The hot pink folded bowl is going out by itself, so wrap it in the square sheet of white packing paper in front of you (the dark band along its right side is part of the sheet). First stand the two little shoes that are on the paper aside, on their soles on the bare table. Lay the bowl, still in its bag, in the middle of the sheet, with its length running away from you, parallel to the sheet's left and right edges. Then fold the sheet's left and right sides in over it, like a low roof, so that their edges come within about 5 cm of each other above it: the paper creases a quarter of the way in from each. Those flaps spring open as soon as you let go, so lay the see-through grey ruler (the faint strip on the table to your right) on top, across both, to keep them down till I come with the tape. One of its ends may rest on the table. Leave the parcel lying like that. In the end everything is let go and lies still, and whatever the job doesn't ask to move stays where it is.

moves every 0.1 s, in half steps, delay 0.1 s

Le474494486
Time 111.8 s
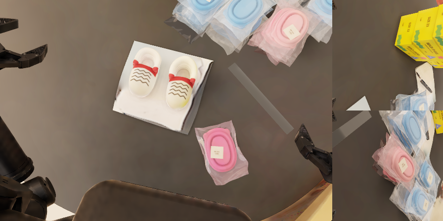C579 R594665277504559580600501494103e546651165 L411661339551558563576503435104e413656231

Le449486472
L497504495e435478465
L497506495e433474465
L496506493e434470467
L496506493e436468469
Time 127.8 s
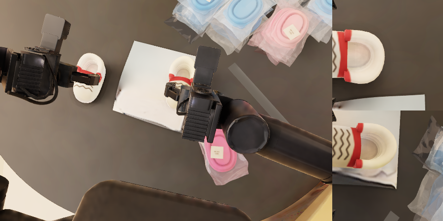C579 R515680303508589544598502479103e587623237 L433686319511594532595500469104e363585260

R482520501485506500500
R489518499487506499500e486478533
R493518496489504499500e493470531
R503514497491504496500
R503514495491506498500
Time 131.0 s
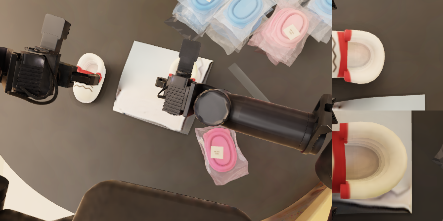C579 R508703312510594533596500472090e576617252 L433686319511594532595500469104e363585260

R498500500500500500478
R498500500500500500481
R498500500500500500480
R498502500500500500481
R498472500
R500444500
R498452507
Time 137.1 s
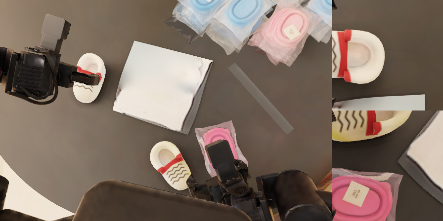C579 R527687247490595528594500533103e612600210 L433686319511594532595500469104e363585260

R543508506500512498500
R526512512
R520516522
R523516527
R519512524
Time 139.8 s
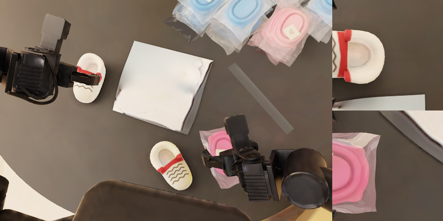C579 R538703263493595529597499525103e611602211 L433686319511594532595500469104e363585260

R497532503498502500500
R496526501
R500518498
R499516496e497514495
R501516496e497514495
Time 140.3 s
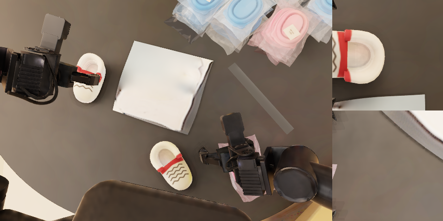C579 R537708265493595529597500524103e609605214 L433686319511594532595500469104e363585260

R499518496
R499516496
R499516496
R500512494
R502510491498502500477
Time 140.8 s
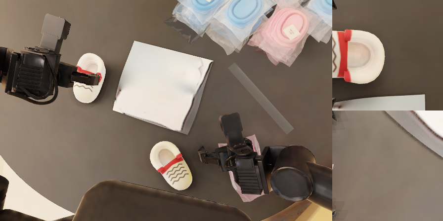C579 R537711266493595530597500524103e608607214 L433686319511594532595500469104e363585260

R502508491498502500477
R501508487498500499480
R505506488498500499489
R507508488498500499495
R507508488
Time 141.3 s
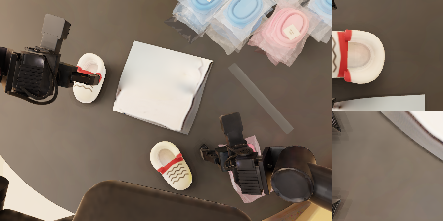C579 R536710266492595531597501524084e608607213 L433686319511594532595500469104e363585260

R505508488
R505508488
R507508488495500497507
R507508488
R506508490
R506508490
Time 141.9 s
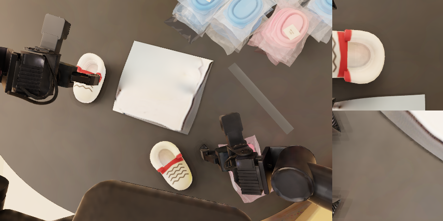C579 R537710266492595530597500524083e608607213 L433686319511594532595500469104e363585260

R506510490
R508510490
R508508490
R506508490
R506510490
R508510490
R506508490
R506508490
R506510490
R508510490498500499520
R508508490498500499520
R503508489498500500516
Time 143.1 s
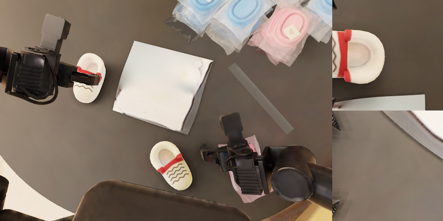C579 R537710265493595530597500524091e608607213 L433686319511594532595500469104e363585260

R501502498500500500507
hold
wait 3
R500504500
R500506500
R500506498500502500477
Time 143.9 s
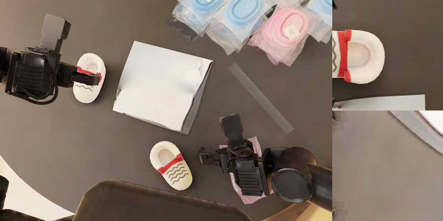C579 R538711264493595529597499524103e609607213 L433686319511594532595500469104e363585260

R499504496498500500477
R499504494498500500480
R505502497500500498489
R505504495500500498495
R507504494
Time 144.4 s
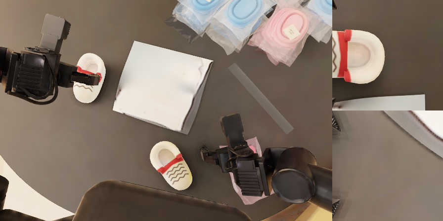C579 R537710265492595530597500523084e609607213 L433686319511594532595500469104e363585260

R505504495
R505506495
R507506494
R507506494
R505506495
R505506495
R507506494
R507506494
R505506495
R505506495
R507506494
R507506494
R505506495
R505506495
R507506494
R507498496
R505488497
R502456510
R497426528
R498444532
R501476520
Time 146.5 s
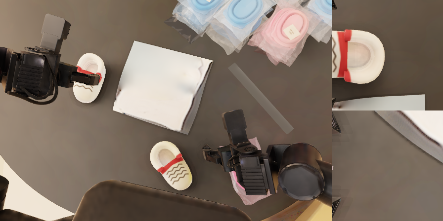C579 R537702266493596528597500523081e610604213 L433686319511594532595500469104e363585260

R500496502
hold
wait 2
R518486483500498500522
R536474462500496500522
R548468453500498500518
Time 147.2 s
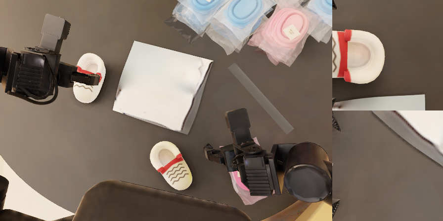C579 R539699264493596529597500524090e611601210 L433686319511594532595500469104e363585260

R529480470500500500508
R531490469500498500500
R538494455500492500500
R548494446500494498500
R532494463
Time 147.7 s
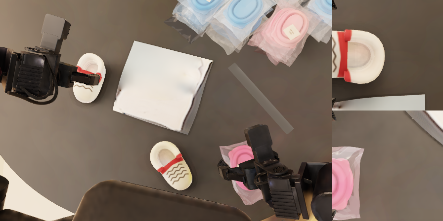C579 R549695254492595529596500528103e614594194 L433686319511594532595500469104e363585260

R526496471498498500500
R524496473500496502500
R527496475500496500500
R520498474
R514498484
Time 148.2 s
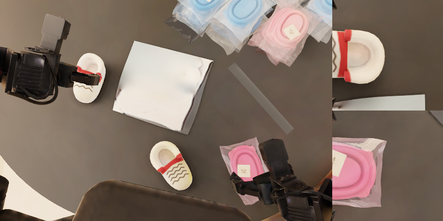C579 R556694247491596528595500531103e613589181 L433686319511594532595500469104e363585260

R513498486500498500500
R509498487
R509498487
R507498488
R509500487500498500500
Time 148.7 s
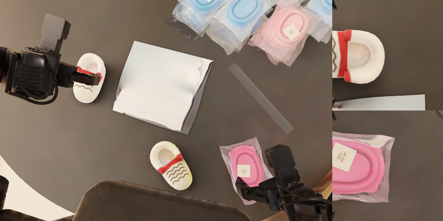C579 R559693244491595528595500533103e612587175 L433686319511594532595500469104e363585260

R506500490
R502502493
R499502496
R497502497
R499502496
R499502496
hold
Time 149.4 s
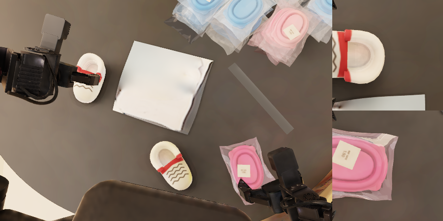C579 R560693243490595528594500533103e612586174 L433686319511594532595500469104e363585260

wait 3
R493526514500504500500
R489548528500508500500
R484556525498506500500
R488546519498504500500
R491538513
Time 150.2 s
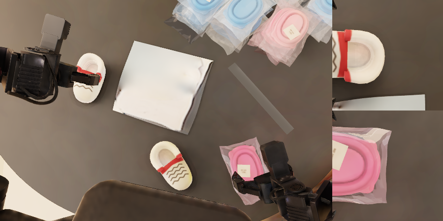C579 R558701247492595529596499529103e613590182 L433686319511594532595500469104e363585260

R496534509498504500500
R497528505
R497522505
R499514502
R500512502
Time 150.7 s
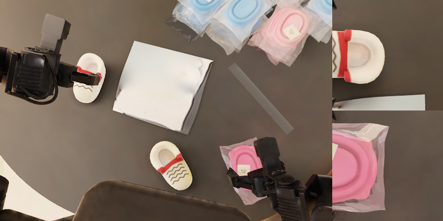C579 R557708249492596528596500527103e614595188 L433686319511594532595500469104e363585260

R500514502
R500514502
R500514500
R498514500
R498510500500500500477
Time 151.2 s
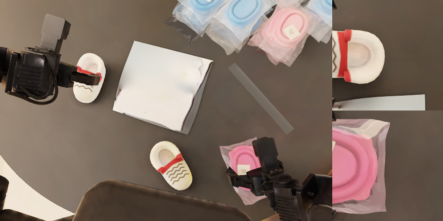C579 R557711250492596528596500527103e614596190 L433686319511594532595500469104e363585260

R500504500500500500477
R500502502502500500481
R500502502500500500483
R500502500500500500483
R500502502500500500483
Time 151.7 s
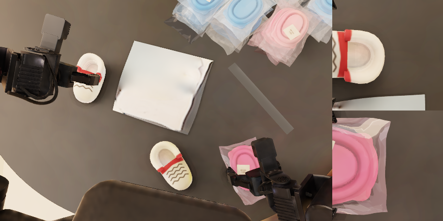C579 R557712250492595529596500527098e614596190 L433686319511594532595500469104e363585260

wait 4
R500492500
R500484502
R495452514
R489424532
R492444533
R499476521
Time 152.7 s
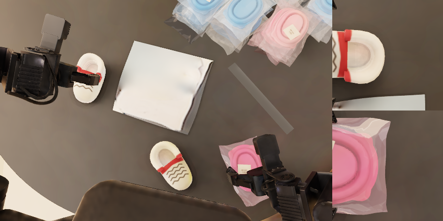C579 R555703251492596527596501527098e614594190 L433686319511594532595500469104e363585260

R503496505
R501496504
R501496504
R501496504
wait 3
R487498528500506500490
R472498553500512500490
R463498572502512500490
R464500569502512500490
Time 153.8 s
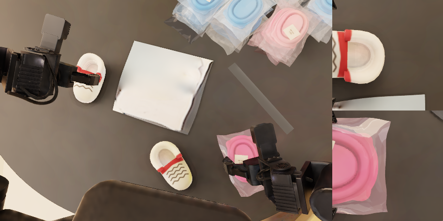C579 R552701258494596528598500521098e614596197 L433686319511594532595500469104e363585260

R462500570502512501490
R464500569500512502490
R463500567500512500490
R464498569502512500490
R462498570502512500490e470536559
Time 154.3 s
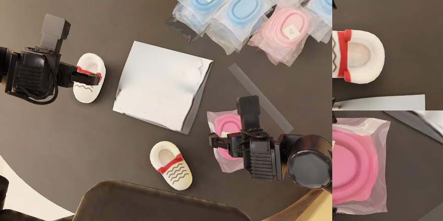C579 R543701275497596529600500510098e609602215 L433686319511594532595500469104e363585260

R462500568500514500490e467538556
R454502561499514502490
R455502559500512502490
R453502557500514500490
R450504556500514500490
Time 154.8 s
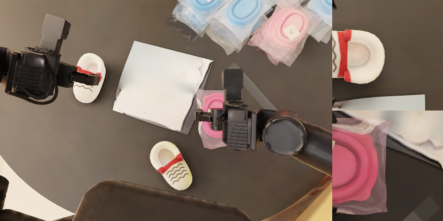C579 R534700291501596530600500498098e601609229 L433686319511594532595500469104e363585260

R447504553500512502490
R446504549500514500490
R442504546500514500490
R437504543500512502490e442534540
R440506540499514502490e439532536
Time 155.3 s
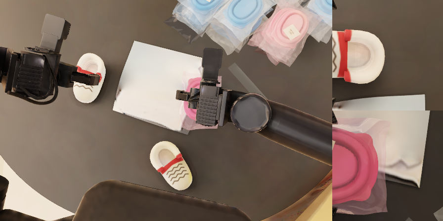C579 R521701304505595530599499486098e588615242 L433686319511594532595500469104e363585260

R435508537499516502490
R433506536500514500490
R430506534500512500490
R430506534498514500490
R432508534499514502490
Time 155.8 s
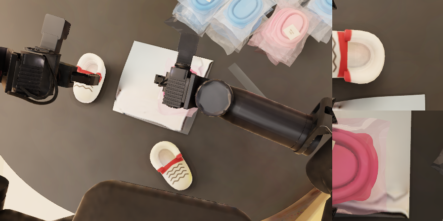C579 R506701314509595529596499473098e572621251 L433686319511594532595500469104e363585260

R441528529500512502490
R456548522500510500490
R472544511498506499490
R488534501
R496528499
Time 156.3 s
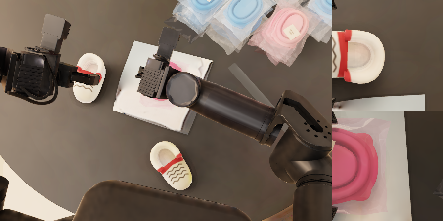C579 R495708320511595528594500465098e558624255 L433686319511594532595500469104e363585260

R499520496500500500514e497498503
R499510494500500500506e499494504
R500500500500500500505
hold
hold
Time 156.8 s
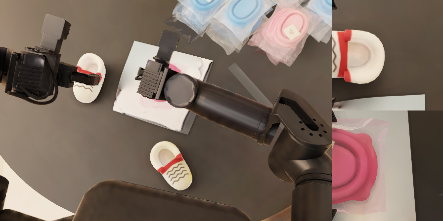C579 R495711320511596528594500465102e557624256 L433686319511594532595500469104e363585260

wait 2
R500462500
R500422500
R498436507
R498474507
hold
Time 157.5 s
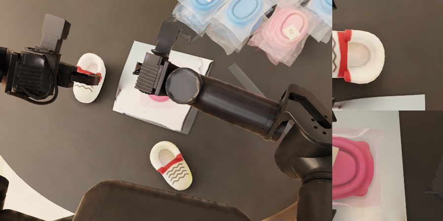C579 R494701320510595528594500465102e560621257 L433686319511594532595500469104e363586260

hold
hold
R520496480507500496483 L523500519492500502500
R536492464515498494483 L545502540483500506500
R541496450515498494486 L571496560484500502500
R542496448513498495476 L578492563483500498500
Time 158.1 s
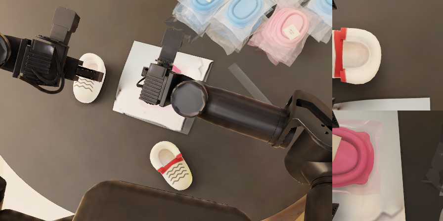C579 R499699317513593535594500465089e565622254 L436688322505597524595503468104e368597266

R540494448515498494482 L574492562484500500500
R541494450515498494486e549496473 L573492560484500502500
R538496447513498495477e545494474 L572492556482500503500
R542492454515498494481 L568492557482500503500
R537494460513498495486 L558492551484500504500e591482572
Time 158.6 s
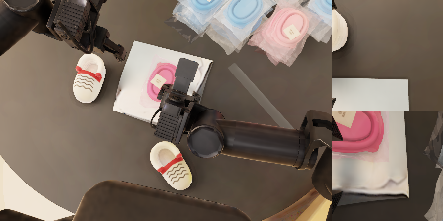C579 R509696306517586549594500466061e577623246 L450688334501600506595501469104e389615283

R527500466509498496495 L545494538490500502500e563470554
R521500470507500496481 L521490526
R522498472508500498482 L507492511
R518500475506498499486e518494489
R517502479503500497495e513492495 Le494474508
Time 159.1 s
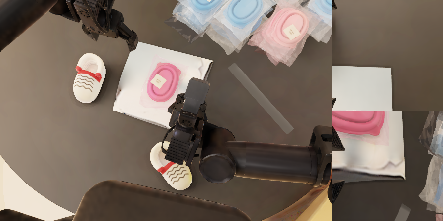C579 R516695299520580557594500467037e584623241 L457687340500600500595501469104e400612292

R513498486505500497500 Le492470510
R510496489 L493494506
R510500489502498500500
R508500492 L501504498
R508500490502500500500 L501504498e496476507
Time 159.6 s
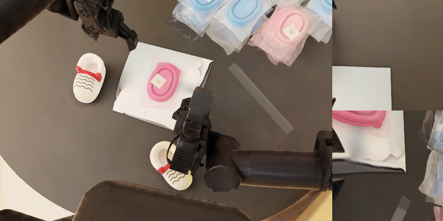C579 R519694296521578559594500467035e586623239 L457687340499600500595501468104e400608293

R506498492504500499500 Le496474507
R506502490 L495496505
R504502493
R501502496
hold
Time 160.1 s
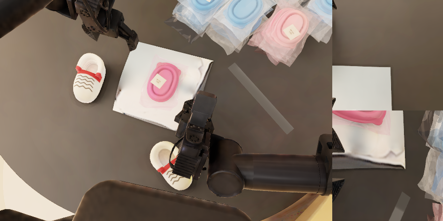C579 R521694295521577561595500467035e587623237 L457687340500600500595501468104e399606294

hold
hold
hold
hold
hold
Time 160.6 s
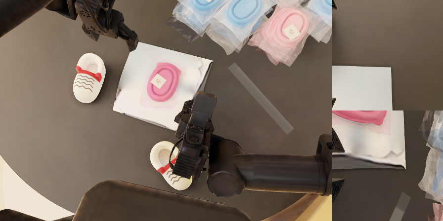C579 R521694295521577561595500467035e587623237 L457687340500600500595500468104e399606294

hold
R500508500 L511520495500500500467
R500518500 L524540490500500500467
R500524500 L531554484498500500460
R498524499500502500500 L529554484498500500460
R498516500 L518536489498500500467
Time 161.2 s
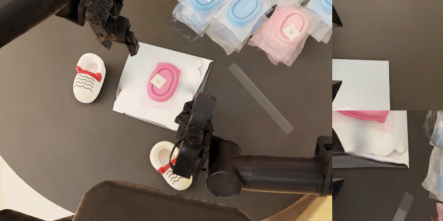C579 R521697294521577561594500467035e587624237 L461694339500600501595501469064e402609294

R498516499 L510532491498500500476
R498518500 L503534497500500500487
R498518500 L503534495500500500495
R498514500 L503528495
R498512500 L503522495
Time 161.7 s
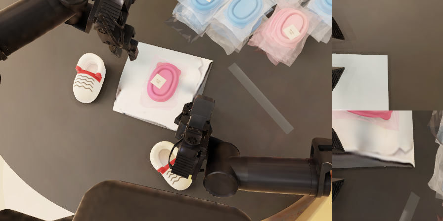C579 R521701294522577560594500466035e585626236 L463702339500600501595501469036e405612294

R498510500 L503520495
R498508500 L501514496
R498506500 L501512496
R498508500 L501512498
R498508500 L501514498
